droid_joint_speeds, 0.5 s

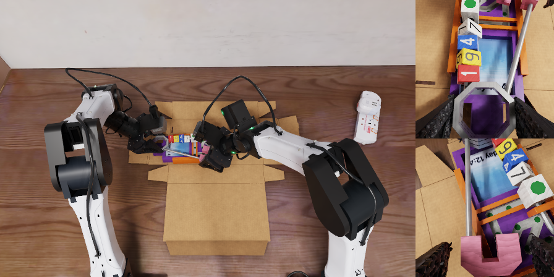R joints 30 116 74 -17 -28 -33, 372 51 53, 15 62 -77, 95 -31 -6, 72. L joints 6 133 100 -69 42 98, 412 195 47, -5 -67 -74, -100 -3 9, 52. Camera -13 41 818, 50 1 -87, 0 -100 -1

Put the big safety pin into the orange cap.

[0.00, 0.00, 0.00, 0.00, 0.00, 0.00, 0.89, 0.00, 0.00, 0.00, 0.00, 0.00, 0.00, 0.88]
